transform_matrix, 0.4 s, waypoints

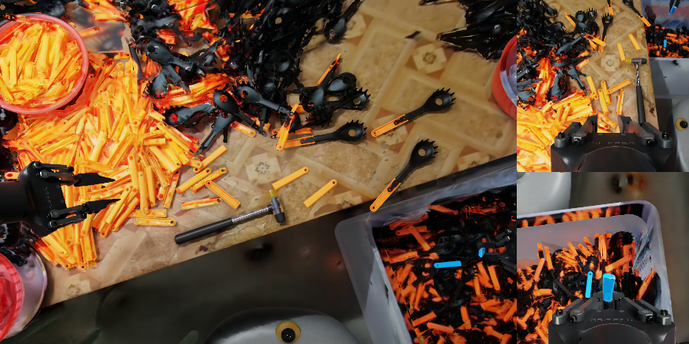R 386 -387 -83, -2 9 -100, 98 19 -1, 13. L 472 300 171, 20 -54 -82, -94 -35 0, 29. Camera 407 82 736, 17 0 -99, 1 -100 0
right matrix: -0.194 0.981 -0.024 0.386 0.977 0.195 0.086 -0.387 0.089 -0.007 -0.996 -0.083; gripper: 0.013
left matrix: 0.284 -0.937 0.202 0.472 -0.769 -0.348 -0.537 0.300 0.574 -0.003 -0.819 0.171; gripper: 0.029

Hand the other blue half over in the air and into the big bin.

right matrix: -0.175 0.985 0.002 0.375 0.985 0.175 -0.001 -0.411 -0.002 0.002 -1.000 -0.197; gripper: 0.000
left matrix: 0.283 -0.937 0.202 0.472 -0.769 -0.348 -0.537 0.300 0.573 -0.003 -0.819 0.171; gripper: 0.030
